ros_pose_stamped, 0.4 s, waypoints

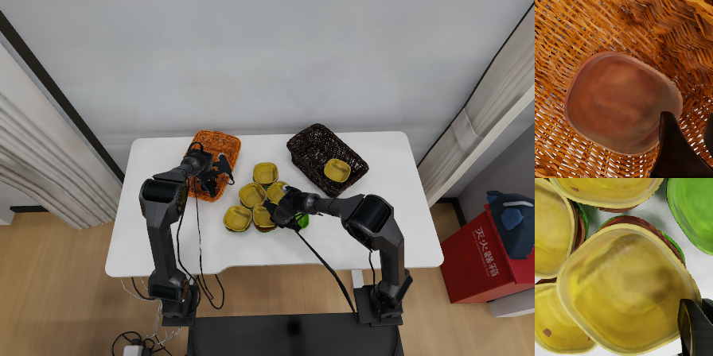R 246 3 101, 11 16 -98, -59 -79 -20, 6. L 395 256 91, 12 6 -99, -89 -42 -14, 25. Camera -188 31 1152, 50 1 -87, 0 -100 -1
right_pose: {position: {x: 0.2457, y: 0.0029, z: 0.1009}, orientation: {x: -0.944, y: 0.314, z: -0.029, w: 0.095}}
right_gripper: {position: 0.0056}
left_pose: {position: {x: 0.3952, y: 0.2559, z: 0.0908}, orientation: {x: -0.843, y: 0.533, z: -0.037, w: 0.058}}
left_gripper: {position: 0.0251}

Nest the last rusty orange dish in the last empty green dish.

right_pose: {position: {x: 0.2495, y: 0.0101, z: 0.1047}, orientation: {x: -0.944, y: 0.310, z: -0.036, w: 0.109}}
right_gripper: {position: 0.0000}
left_pose: {position: {x: 0.3955, y: 0.2577, z: 0.0898}, orientation: {x: -0.848, y: 0.525, z: -0.037, w: 0.056}}
left_gripper: {position: 0.0265}
